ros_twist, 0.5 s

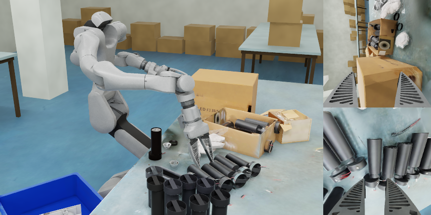R 662 -401 118, 34 -11 -93, 64 75 14, 56. L 360 266 238, 93 1 -37, -37 3 -93, 119. Camera 950 -1733 850, -32 88 -34, 94 34 0

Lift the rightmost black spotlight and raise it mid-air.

right_twist: {linear: {x: 0.014, y: -0.007, z: -0.077}, angular: {x: 0.01, y: 0.06, z: -0.01}}
right_gripper: {position: 0.056}
left_twist: {linear: {x: 0.000, y: 0.000, z: 0.001}, angular: {x: 0.00, y: 0.00, z: 0.00}}
left_gripper: {position: 0.119}
